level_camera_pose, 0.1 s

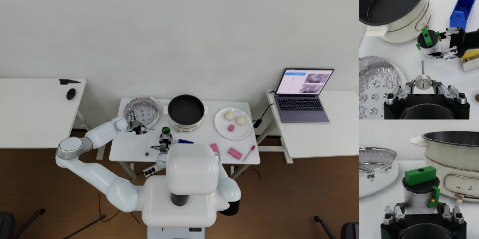R -88 1428 695, 2 42 91, 100 0 -3, 64. L -238 1300 665, 39 87 32, 20 25 -95, 34. Camera 1465, 1 86 50, 100 -1 0
R478857424502542591600500497064 L441825416539587532520525405034

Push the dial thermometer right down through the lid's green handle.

R478857424502542591600500497023 L446817417527592529497531405000
